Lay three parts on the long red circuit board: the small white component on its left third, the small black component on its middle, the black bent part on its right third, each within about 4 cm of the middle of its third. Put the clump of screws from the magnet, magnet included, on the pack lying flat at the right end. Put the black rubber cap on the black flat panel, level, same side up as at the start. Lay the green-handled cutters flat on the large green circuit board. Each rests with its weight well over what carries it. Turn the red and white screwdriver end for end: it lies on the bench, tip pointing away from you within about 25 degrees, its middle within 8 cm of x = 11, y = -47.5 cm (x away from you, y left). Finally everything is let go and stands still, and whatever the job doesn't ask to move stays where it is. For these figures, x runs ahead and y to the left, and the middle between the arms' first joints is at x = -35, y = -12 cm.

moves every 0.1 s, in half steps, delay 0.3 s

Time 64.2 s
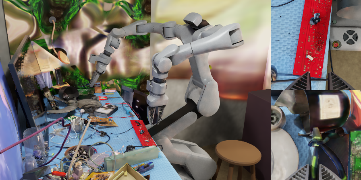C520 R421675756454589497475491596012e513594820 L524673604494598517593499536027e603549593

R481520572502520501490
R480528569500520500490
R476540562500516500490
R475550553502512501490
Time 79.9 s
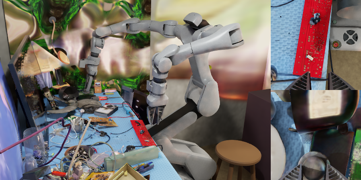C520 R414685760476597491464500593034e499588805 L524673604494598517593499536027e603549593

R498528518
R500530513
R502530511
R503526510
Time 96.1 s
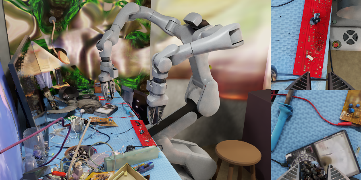C520 R457681710505600497429501430040e492558779 L524673604494598517593499536027e603549593

R494498564502464494490
R494498566502464494490
R496500566503464492490
R496504566503464492490
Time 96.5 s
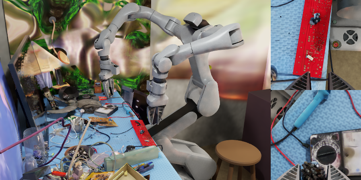C520 R457681724509600502451506413040e493559785 L524673604494598517593499536027e603549593

R495508568501464490490
R497506569501464490490
R497508569501462490490
R496506564501462490490
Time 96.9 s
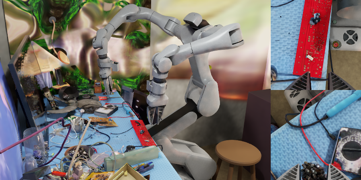C520 R456681737513599506477509403040e493562789 L524673604494598517593499536027e603549593

R495506562501464492490e494518492
R497508563499464491490e494522492
R496506564501462490490
R497506563501464490490
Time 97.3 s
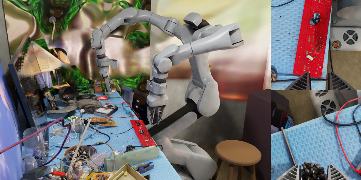C520 R455682751518598512504511401040e493567790 L524673604494598517593499536027e603549593

R501510564501464490490
R502510566500464487490
R503510565500466487490
R488492574502456488490e496438456
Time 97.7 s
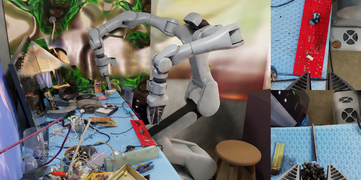C520 R454682765519596518532512406040e491572788 L524673604494598517593499536027e603549593

R487484589501446485490e500450481
R492484601502442484490e506456500
R495486604502438482490e511456512
R496488601503438480490e513458522
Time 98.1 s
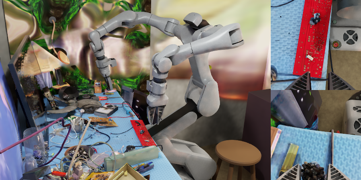C520 R454686774520595522548510413040e491570785 L524673604494598517593499536027e603549593

R499492591501440479490e515464529
R502496579500446481490e519470536
R501506562498456487490
R497512550497466490490
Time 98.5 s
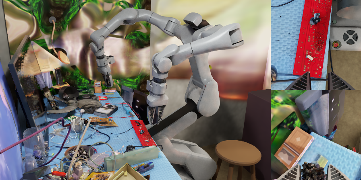C520 R452685792519593531573507432040e492564787 L524673604494598517593499536027e603549593

R497508527498480495490
R497516516499486497490e507520528
R496524522501486498490e506530530
R509526516499492496490
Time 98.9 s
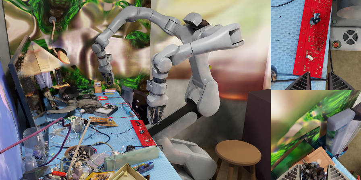C520 R452687805518591536590500456040e495561793 L524673604494598517593499536027e603549593

R505524504499494497490
R499524502
R499522502e500528511
R496516501e500528511
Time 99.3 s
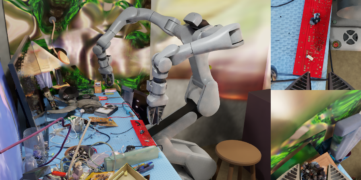C520 R452690809516591538593499463040e496564797 L524673604494598517593499536027e603549593

R505516504
R502514501501498498490
R498512499
R497512497
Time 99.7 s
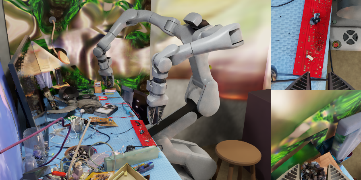C520 R452694809516591538593498464040e496568799 L524673604494598517593499536027e603549593

R494510498
R492506497e502512507
R493504495e502510507
hold
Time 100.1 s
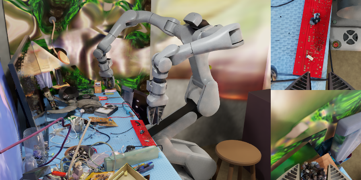C520 R453696810517591539593498464040e496569799 L524673604494598517593499536027e603549593

hold
hold
hold
hold
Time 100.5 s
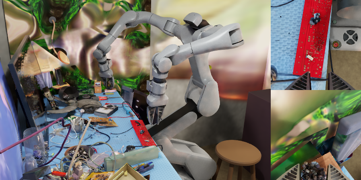C520 R452697810516591538594498465040e496571799 L524673604494598517593499536027e603549593

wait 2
R500498500500500500516
R500500500500500500516
R498500499500498500515
R498500499500498500505
hold
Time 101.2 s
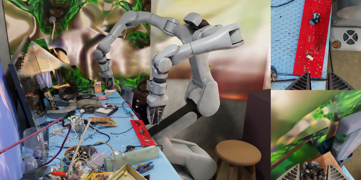C520 R452697810516591538594498465045e496571799 L524673604494598517593499536027e603549593

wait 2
R501470498498502499500
R499442496
R495438485499508504500
R496444475496512505500
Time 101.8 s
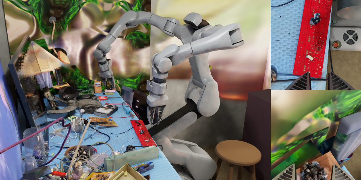C520 R452696809517591538594497465054e496570799 L524673604494598517593499536027e603549593

R498458457494520506500
R494468445491524507500
R493480442491530507500
R492488438490532509500
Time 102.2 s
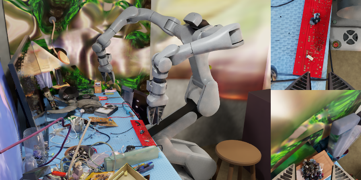C520 R452685805518592535591498459054e497564800 L524673604494598517593499536027e603549593

R494496440492534510500e489498477
R493498442492534510500e489496477
R476496443493532514500
R480502438491534514500
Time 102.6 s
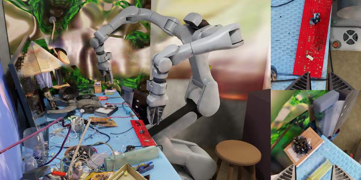C520 R451681791518595524581499441054e496565797 L524673604494598517593499536027e603549593

R485508446492534512500
R482512449492534512500e499494496
R480512455492530512500e502478494
R465498456495524515500
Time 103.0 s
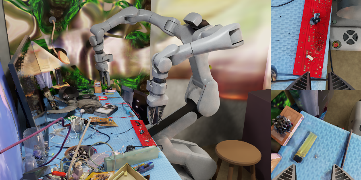C520 R446681776513598512564501423054e494566794 L524673604494598517593499536027e603549593

R473498463495520513500
R485500484497510508500
R492500487498508506500
R493502483496512505500e502480494
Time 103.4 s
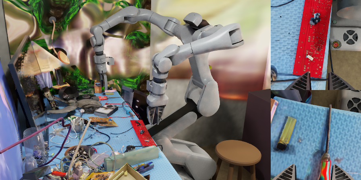C520 R443683766507600504547501412054e494565794 L524673604494598517593499536027e603549593

R491502484497510503500e501480492
R486496480498506506500
R491500488499506504500
R496500492499506502500
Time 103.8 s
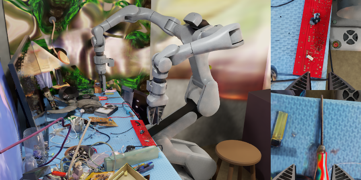C520 R442684762504600502540500408054e495562795 L524673604494598517593499536027e603549593

R496500494499506502500
R494500494499506504500
R496502492499506504500
R498502495
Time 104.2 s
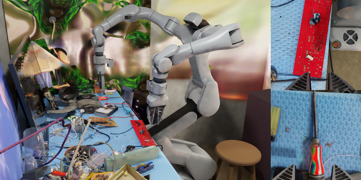C520 R440684759501600500536500407054e495561794 L524673604494598517593499536027e603549593

hold
hold
hold
hold
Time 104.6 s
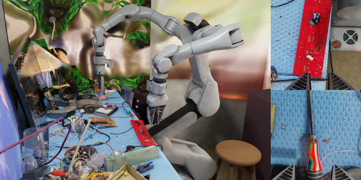C520 R439684757499600499534500406054e496560794 L524673604494598517593499536027e603549593

R501514503500492500500
R501528503500484500500
R506544496499488497500
R506550496
R503544499
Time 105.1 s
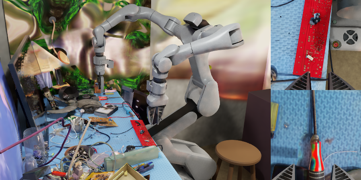C520 R439685759499600500537500407054e495561794 L524673604494598517593499536027e603549593

R501526496
R499520496
R499522496
R499522496
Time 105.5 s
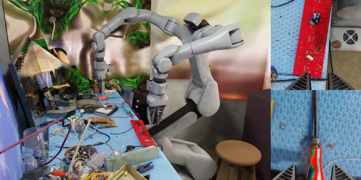C520 R439694759500600500540500408054e494566793 L524673604494598517593499536027e603549593

R499518496
R499514497
R499512496
R499512496
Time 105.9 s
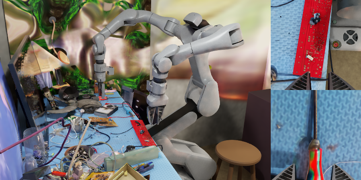C520 R439698758500600500540500408054e493568793 L524673604494598517593499536027e603549593

R499512496e501516504
R499512496
R502510505
R501504503
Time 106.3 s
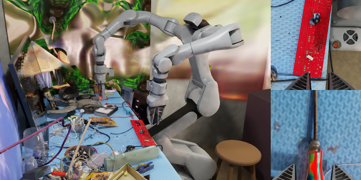C520 R439700758500600499540500409054e493569793 L524673604494598517593499536027e603549593

hold
hold
hold
R501500498500498500460
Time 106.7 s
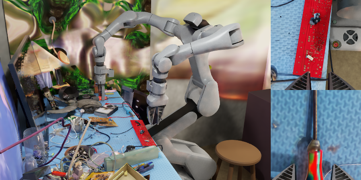C520 R439701758500600500540500408054e493571793 L524673604494598517593499536027e603549593

R501500498500500500460
R503500497500500500465
R503500499500500500475
R501500498500500500475
R501500498500500500475
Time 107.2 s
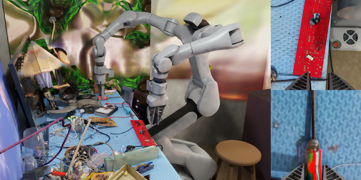C520 R439701758499600500541500409025e493571793 L524673604494598517593499536027e603549593

R503490499
R504480499
R507472505
R512470508
R535460515
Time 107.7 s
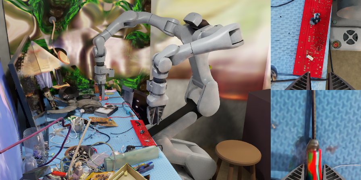C520 R440700758500600499541500409025e493570794 L524673604494598517593499536027e603549593

R555450519
R562440518
R562436516e554478574
R532458505e536496549
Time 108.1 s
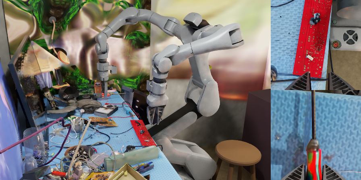C520 R447694760501600500541500409025e497566799 L524673604494598517593499536027e603549593

R507484498
R496494499
R496496501
R496496501
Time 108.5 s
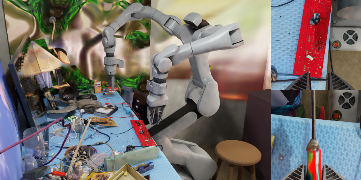C520 R457686762500600500541500409025e504561810 L524673604494598517593499536027e603549593

R496496501
R496498501
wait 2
R497500501500528500490
R499500502500558500490
R494500506501582503490
R495498502501594503490e531534545
R495498502501600503490e532550547
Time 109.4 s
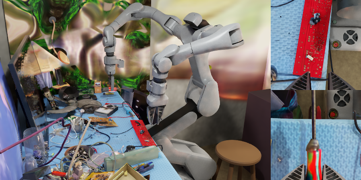C520 R457685762500600499527499404025e506562811 L524673604494598517593499536027e603549593

R508508503496602499490
R506506502498600499490
R501502504500600500490
R501502504502600501490
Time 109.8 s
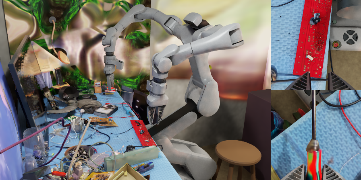C520 R456684762499600500460500408025e510566817 L524673604494598517593499536027e603549593

R501504504502602501490
R505508510503602499490e481532487
R507512515503600497490e476544483
R516520521504600495490
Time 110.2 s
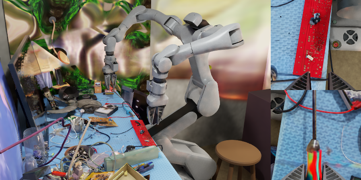C520 R456684761499600499409498459025e511569819 L524673604494598517593499536027e603549593

R517522525506600494490
R520524528506602494490
R520522528505612493490
R512508521504630495490e504486501
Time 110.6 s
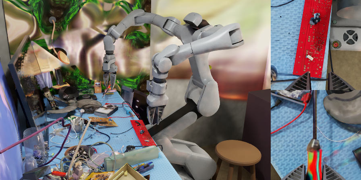C520 R455682759497600498404498529025e507575815 L524673604494598517593499536027e603549593

R506496519504650495490e516472514
R498508525508630496490e513476511
R494522536510608495490e506486506
R496520547513580492490e503488503
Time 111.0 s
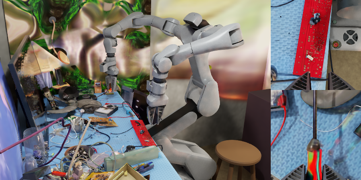C520 R458687759499600496424502565025e505578814 L524673604494598517593499536027e603549593

R496528541512548496490
R490532518506512502490
R504536506
R509526505
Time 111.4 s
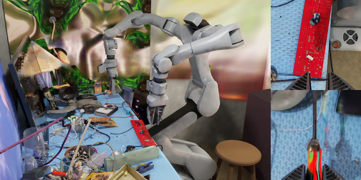C520 R458690761501600499464501593025e506577815 L524673604494598517593499536027e603549593

R505520504
R503520503
R503520503
R503518503
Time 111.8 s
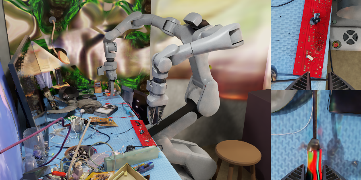C520 R457695762500600500466500594025e506578814 L524673604494598517593499536027e603549593

R503516503
R501514503
R502514501
R501514503
